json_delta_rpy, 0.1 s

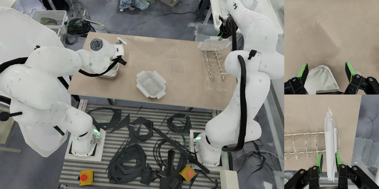R 684 -460 168, -3 21 -98, 100 8 -1, 28. L 475 230 99, 46 -17 -87, -53 -84 -11, 81. Camera -230 25 991, 45 3 -89, 8 -100 1

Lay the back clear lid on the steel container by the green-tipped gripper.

{"right": {"position": {"x": -0.2, "y": 0.0, "z": -0.6}, "grip": 0.00}}
